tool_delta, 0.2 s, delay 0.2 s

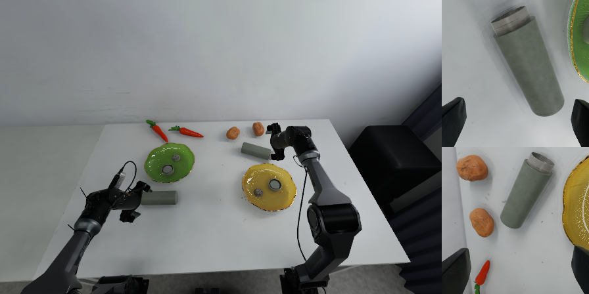R 212 632 541, -13 83 55, 12 56 -82, 86. L -297 723 325, 13 91 39, 39 -41 82, 88. Camera 854, 0 77 64, 100 0 0

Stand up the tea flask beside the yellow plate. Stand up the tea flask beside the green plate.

R508490564487499525499 L504515522509490476498
